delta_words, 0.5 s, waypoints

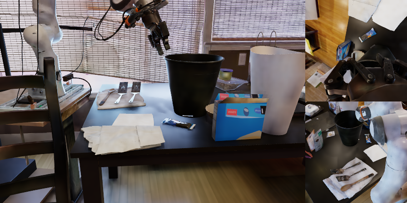R 48 115 999, 36 89 -29, -36 42 83, 66. Camera 430, 0 32 95, 100 0 0

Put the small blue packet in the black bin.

R left 67 down 47 near 45 tipaway 8 cw 33 tipright 18 open 8
